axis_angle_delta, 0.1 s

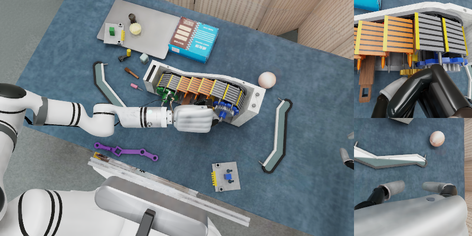R 349 -408 218, 43 40 -81, 88 -1 47, 28, tips 3 98 122, -8 124 146, -14 81 85, -30 80 74, -46 82 66. L 339 -38 132, 50 -31 -81, -8 -95 31, 17, tips 7 98 118, 27 114 142, 22 86 74, 40 82 70, 57 84 62. Camera 138 -5 751, 24 8 -97, 33 -94 1

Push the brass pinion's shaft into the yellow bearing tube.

right position: 0.0 0.0 0.0; gripper: 3.4; thumb: 0.0 0.0 0.0; index: 0.0 0.0 0.0; little: 0.0 0.0 0.0
left position: 0.1 -0.3 -0.2; rotation: 0.77 0.37 -0.52 0.1; gripper: 0.0; thumb: 0.0 0.0 0.0; index: 0.0 0.0 0.0; little: 0.0 0.0 0.0
